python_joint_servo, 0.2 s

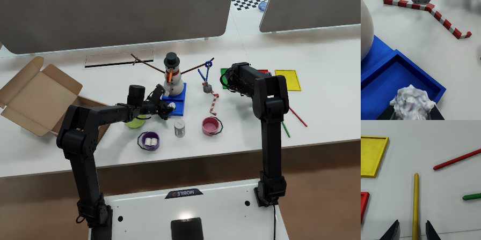R joints 4 133 102 -71 58 108, 413 -426 48, -9 -86 -50, -100 10 0, 26. L joints -23 116 66 10 40 16, 410 7 47, 26 -82 -50, -87 -42 24, 26. Camera -101 5 824, 49 -3 -87, -11 -99 -2
right.servo_j([0.069, 2.329, 1.773, -1.248, 1.021, 1.881])
right.gripper.move(0.026)
left.servo_j([-0.402, 2.028, 1.159, 0.170, 0.702, 0.272])
left.gripper.move(0.026)

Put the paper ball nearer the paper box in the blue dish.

left.servo_j([-0.414, 2.048, 1.164, 0.221, 0.694, 0.252])
left.gripper.move(0.019)
